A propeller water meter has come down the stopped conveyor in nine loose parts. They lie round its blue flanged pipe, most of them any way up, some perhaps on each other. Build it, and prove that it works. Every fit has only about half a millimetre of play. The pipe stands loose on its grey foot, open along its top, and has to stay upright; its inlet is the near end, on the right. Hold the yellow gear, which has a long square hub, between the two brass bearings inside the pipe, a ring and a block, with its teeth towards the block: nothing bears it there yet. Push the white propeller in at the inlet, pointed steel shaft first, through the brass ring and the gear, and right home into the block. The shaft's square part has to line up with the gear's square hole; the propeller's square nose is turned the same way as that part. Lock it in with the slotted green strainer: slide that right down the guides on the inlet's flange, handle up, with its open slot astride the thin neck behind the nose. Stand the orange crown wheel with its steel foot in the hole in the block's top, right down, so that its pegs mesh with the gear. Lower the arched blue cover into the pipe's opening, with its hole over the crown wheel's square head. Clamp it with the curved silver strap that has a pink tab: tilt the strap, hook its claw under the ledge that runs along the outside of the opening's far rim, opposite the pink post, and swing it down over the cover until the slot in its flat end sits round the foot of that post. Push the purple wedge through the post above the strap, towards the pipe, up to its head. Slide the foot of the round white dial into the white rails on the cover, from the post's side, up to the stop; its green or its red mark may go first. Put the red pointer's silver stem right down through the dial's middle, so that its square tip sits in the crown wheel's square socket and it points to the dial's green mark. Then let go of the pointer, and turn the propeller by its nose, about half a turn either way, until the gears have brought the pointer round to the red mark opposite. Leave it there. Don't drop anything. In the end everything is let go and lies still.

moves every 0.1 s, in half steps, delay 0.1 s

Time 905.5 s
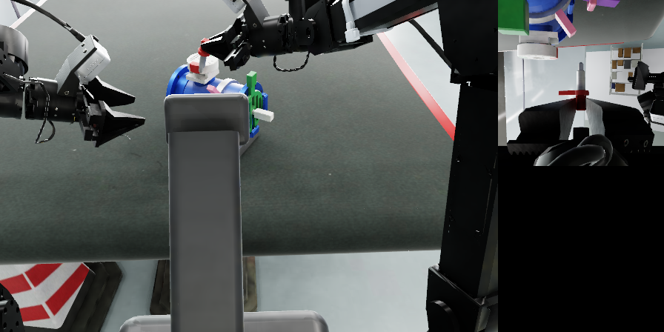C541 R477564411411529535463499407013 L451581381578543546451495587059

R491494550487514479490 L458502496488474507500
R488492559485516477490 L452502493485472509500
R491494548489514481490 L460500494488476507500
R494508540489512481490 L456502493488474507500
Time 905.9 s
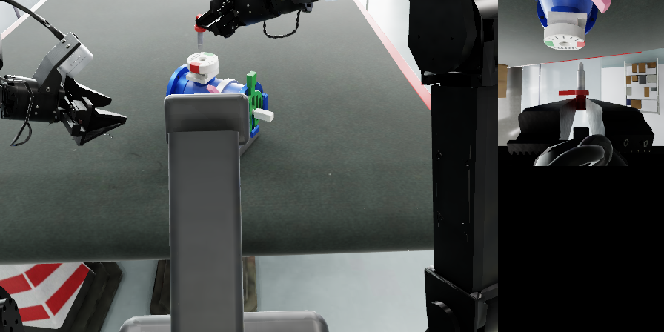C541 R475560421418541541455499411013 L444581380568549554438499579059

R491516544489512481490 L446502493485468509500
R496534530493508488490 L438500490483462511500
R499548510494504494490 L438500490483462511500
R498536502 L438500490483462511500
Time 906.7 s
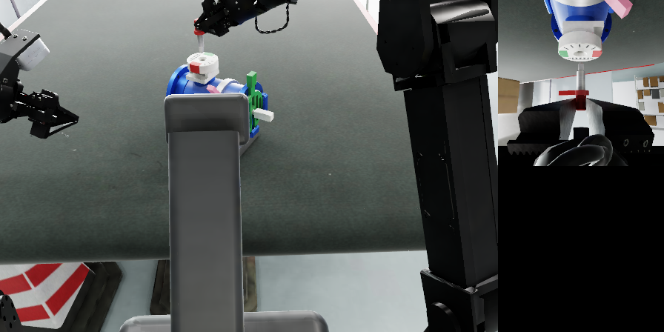C541 R474566425423548543451499413013 L422581376534568565411501545059

R500506502 L462498496492478506500
L464496496492478506500
L462494496492478508500
L470494496494484506500
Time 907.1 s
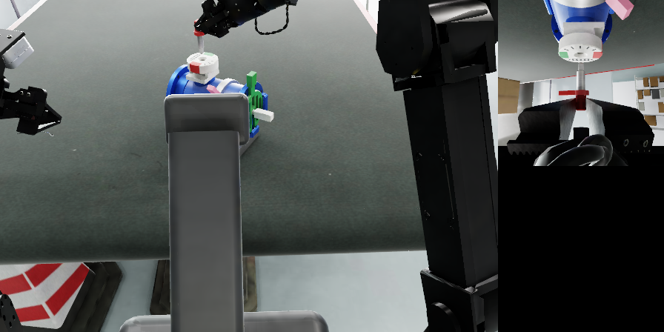C541 R474566426423548543451499413013 L416581375524572565406501534059

L474496496496486506500
L478496499498488506500
L476496499498488506500
L476494499498486504500
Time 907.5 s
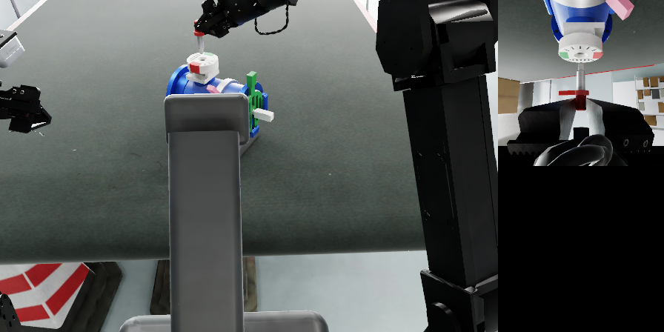C541 R474566426423548543451498413013 L413581374518575564404499528059

L478494499496486504500
L482494499498490504500
L488496499500494504500
L492496500
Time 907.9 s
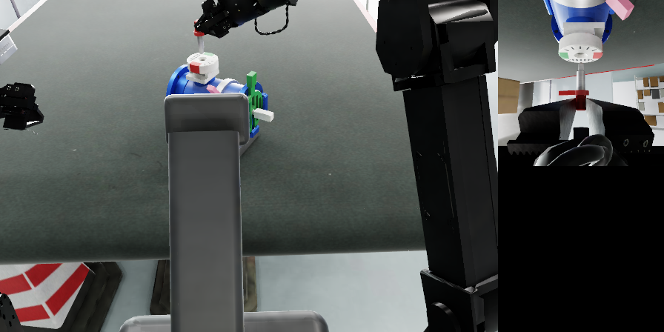C541 R474566426423548543451498413013 L411580374515576563403499524059

L492496500
L494496500
L494496502
L496496502
L496498502
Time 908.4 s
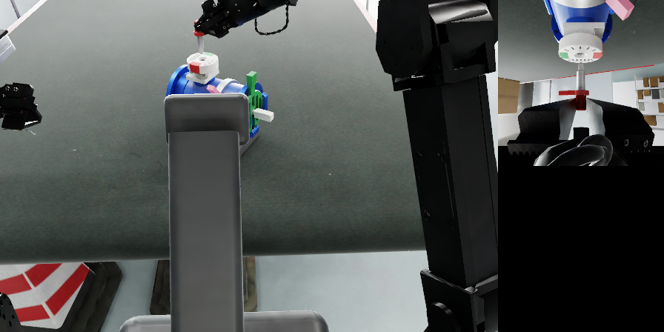C541 R474566426423548543451499413013 L410580373514576564403498523059

hold
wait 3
R500506500
R500510500
R500512500
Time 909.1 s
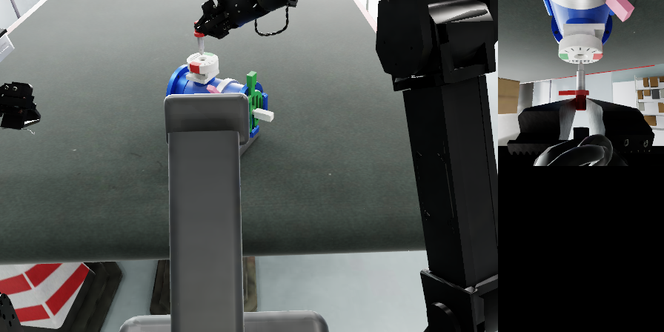C541 R474568426424549542451498413013 L410580374513576564403498523059

R498512500
R498512500500498500490
R500512502
R500512500
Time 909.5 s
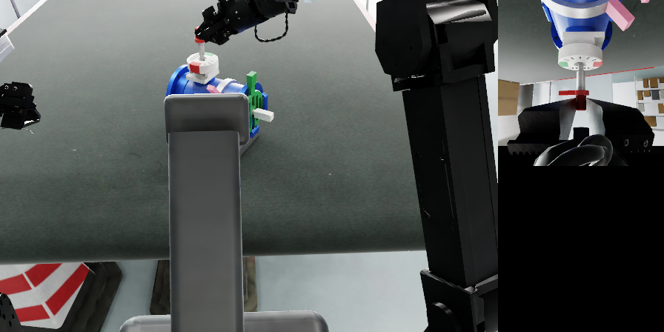C541 R474571426424549542451498413013 L410580374513576564403498523059

R498512498
R498512498
R498512500
R500512498
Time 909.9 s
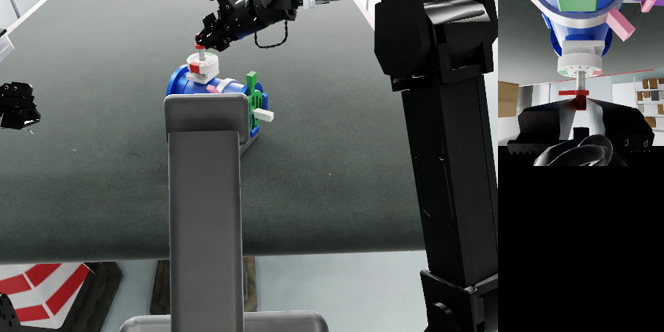C541 R474573426424549542451499413013 L410580374513576564403498523059

R500512498
R500516498
R498514500
R498510500
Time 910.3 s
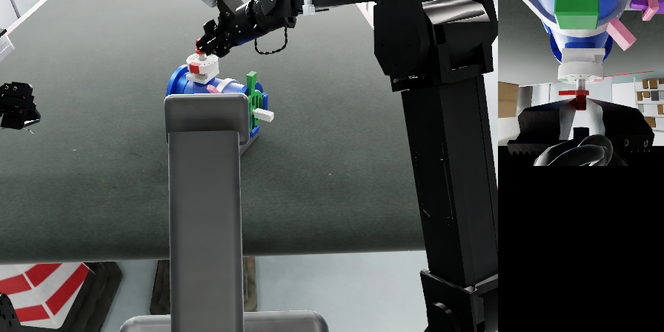C541 R474576426424549542451499413013 L410580374513576564403498523059

R498506500
R498504500
R498508500
R498510500
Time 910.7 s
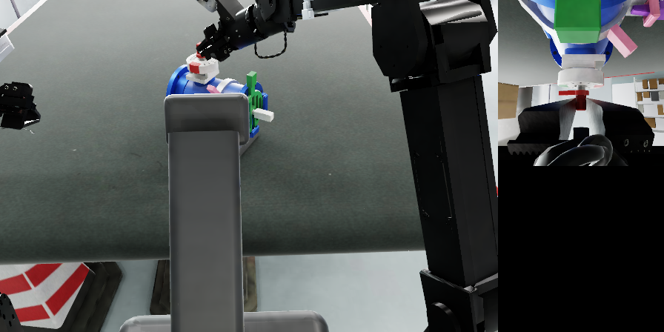C541 R474577426423549542451499413013 L410580374513576564403498523059

R498510500
R500510500
R500506500
R500506500
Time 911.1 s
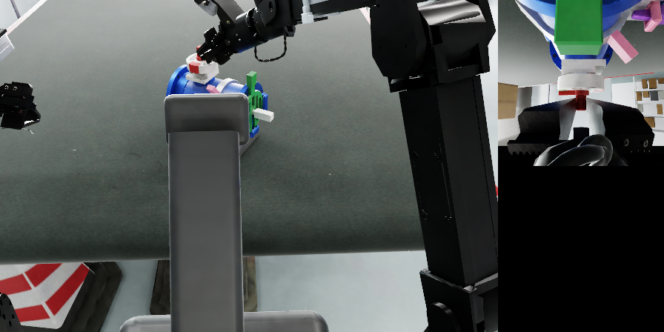C541 R474578426423548542452498412013 L410580374513576564403498523059

R500506500
R500506500
R502506500
R502506502
R502506502
R502504500
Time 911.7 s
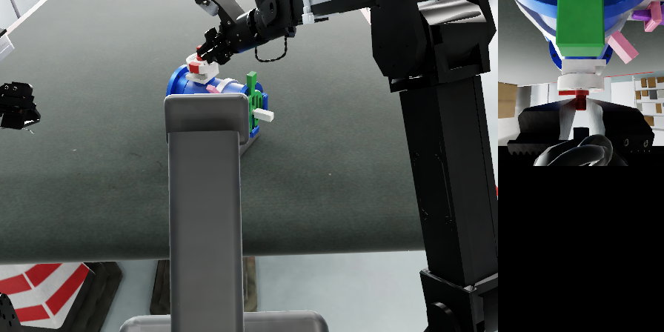C541 R474578426422548541452498412013 L410580374513576564403498523059

R502504500
R502504500
R502504500
R502504500
R502504500
R500502500500500500514
R500500500500500500512
R500500500500500500509
R498498496
R511490489
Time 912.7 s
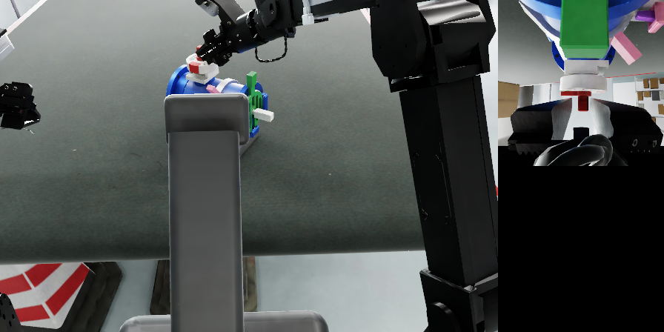C541 R474579426423548543451499413023 L410580374513576564403498523059

R523482479
R540476464504496500500
R553470457510494499500
R547466455526490498500
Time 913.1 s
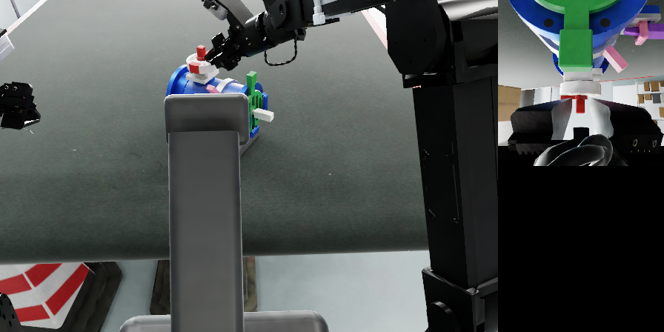C541 R482580421426551543450500413023 L410580374513576564403498523059

R537466454538484498500
R531476456544482497511
R532480460546484497511
R530478466548484497506
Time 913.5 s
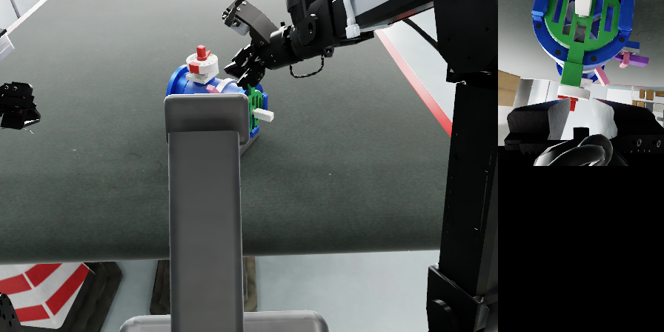C541 R490581412425546548456520412033 L410580374513576564403498523059

R526478469548482497500
R524482471548482495500
R524486473548482495500
R523486475548482495500
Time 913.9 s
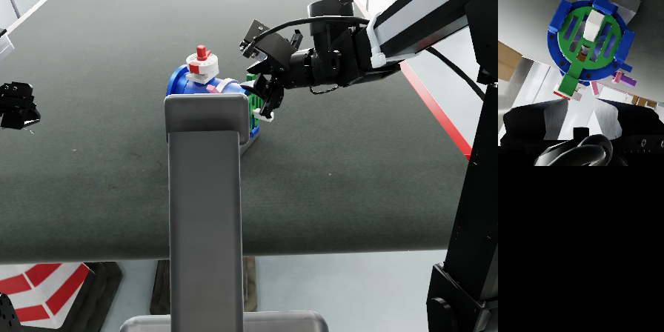C541 R496583406424538553465544418034 L410580374513576564403498523059

R521488477548482495500
R521494479547484493500
R519490481549482493500
R517494485549482493500
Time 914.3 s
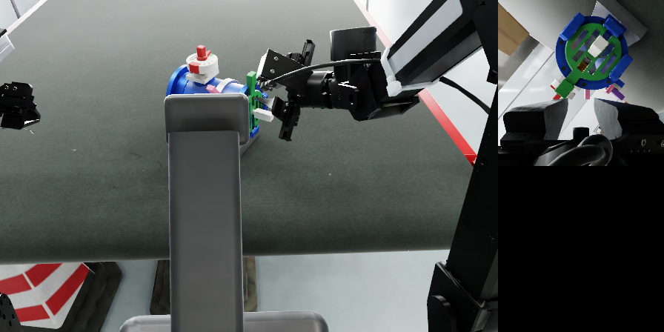C541 R502587402422529556474566430034 L410580374513576564403498523059

R517500487547482493500
R515504489547482493500
R515504491547482493500
R512506493547482493500
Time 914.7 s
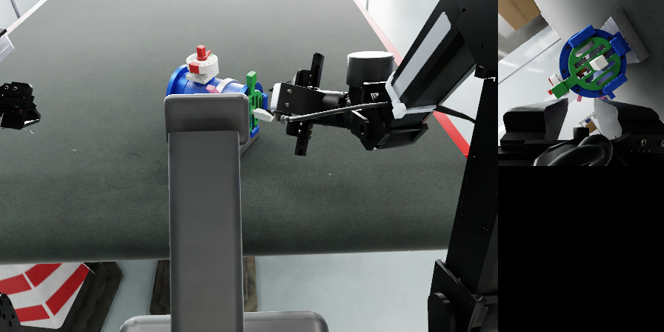C541 R506592401420520556483583446034 L410580374513576564403498523059

R512506495547482493500
R510510497547484493500
R510512497547484491500
R508510500543484490500
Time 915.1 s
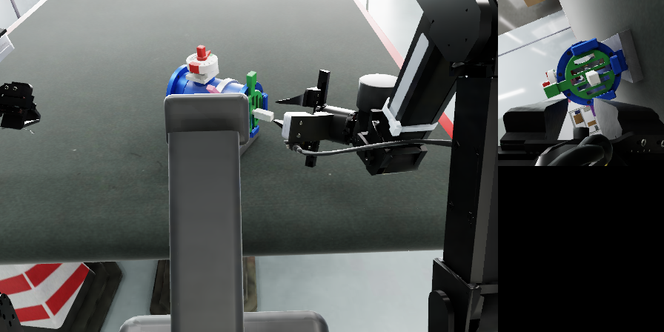C541 R510598401416510554492595470034 L410580374513576564403498523059

R506506504539486492500
R502504504530488496500
R500498500520490497500
R498496500516490497500
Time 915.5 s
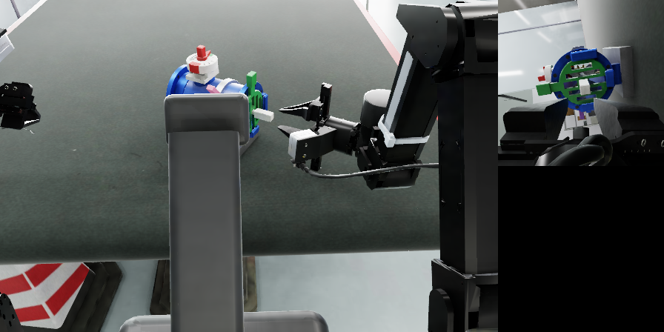C541 R511601403415505552496599484034 L410580374513576564403498523059

R498498502514490497500
R498502502514492497500
R498502502514492499500
R498502502514492499500
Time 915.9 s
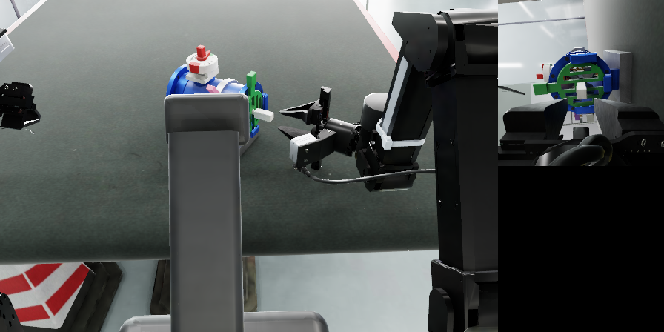C541 R511603404414503550499600492034 L410580374513576564403498523059

R498498500510492499500
R498494496508494498500
R498492494504494500500
R498492494502494500500
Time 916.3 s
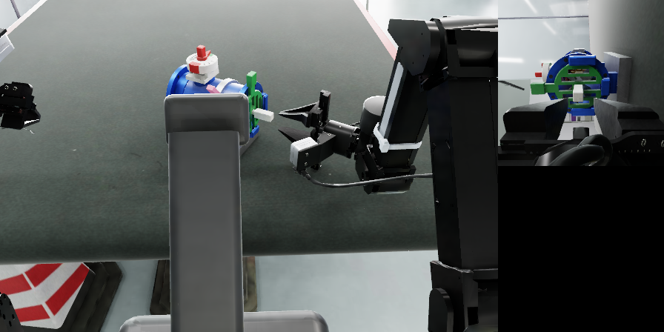C541 R511604405413502550499600496034 L410580374513576564403498523059

R498492494502494500500
R496492496
R498492498
R498494498
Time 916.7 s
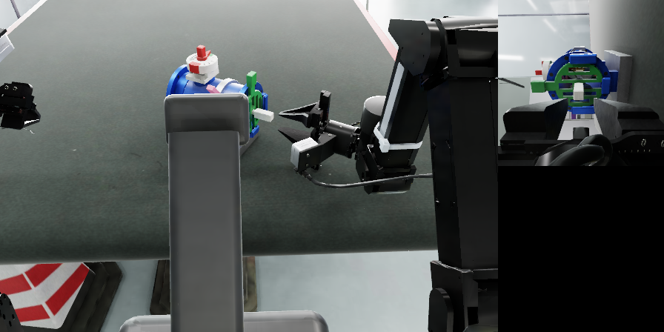C541 R511604404412501548499600496034 L410580374513576564403498523059

R500496498
hold
hold
hold
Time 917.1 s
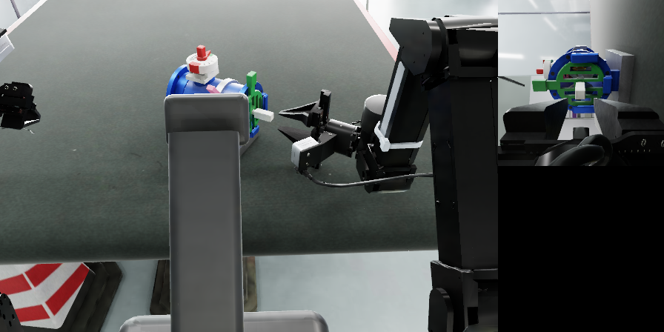C541 R511603404412501547499600497034 L410580374513576564403498523059

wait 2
R485500509498500502500
R473500514
R473502514496500502500
R479506513494502502500
R483506513494504502500
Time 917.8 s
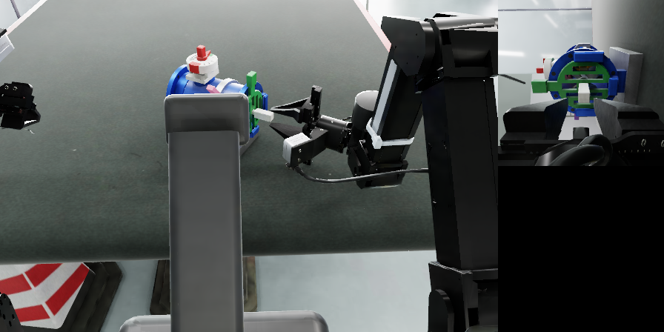C541 R506602406411501546499600496034 L410580374513576564403498523059

R483508513494502502500
R489508509
R492508508
R489506509
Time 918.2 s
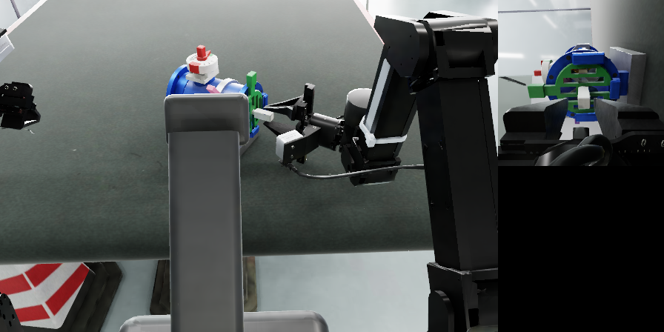C541 R504602408411501546498600495034 L410580374513576564403498523059

R489506509496502502500
R490508507
R490508507
R494506508496502502473
